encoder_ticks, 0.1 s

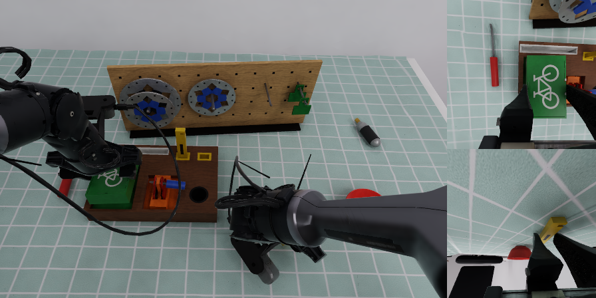R joints 53 115 -66 -38 61 -47, 286 -124 18, 29 -47 -83, 84 54 -1, 33. L joints -16 95 -62 0 43 -14, 355 220 82, 27 -6 -96, 2 -100 7, 70. Camera 34 32 551, 63 -2 -78, 0 -100 3
2649,3357,1301,1615,2743,1511,33,1864,3132,1342,2046,2532,1886,70

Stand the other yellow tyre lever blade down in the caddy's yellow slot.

2650,3359,1303,1614,2734,1512,32,1870,3144,1356,2030,2511,1904,29
